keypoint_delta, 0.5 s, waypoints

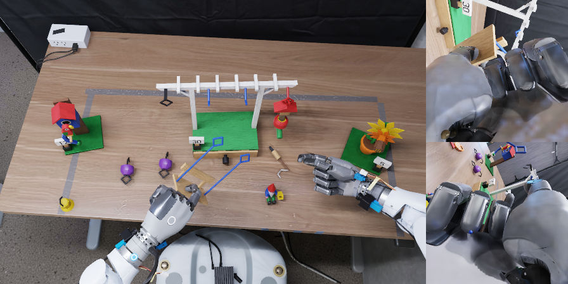R 234 894 376, -97 -25 7, 20 -87 -45, 25, tips -46 -149 234, -43 -180 234, -20 -146 137, 1 -146 132, 19 -154 122. L -67 910 301, 7 60 80, 61 -66 44, 3, tips -28 163 226, -29 174 228, -8 146 136, 12 148 130, 31 153 121. Camera 1133, 0 90 43, 100 0 0

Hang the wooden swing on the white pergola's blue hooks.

R421573463520435528548431540t500499500 L531511527543453512544447529t500500500m500500500r500500500
